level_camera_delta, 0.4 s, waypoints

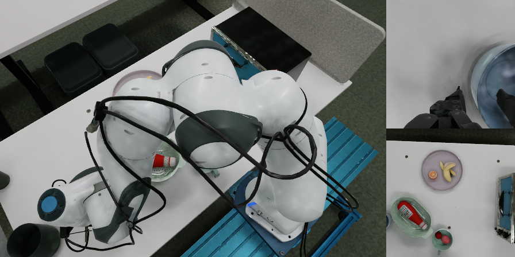R -297 958 145, 0 99 12, -17 -11 98, 37. Camera 1008, 0 89 45, 100 0 0

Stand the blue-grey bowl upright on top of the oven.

R497505497499500501463
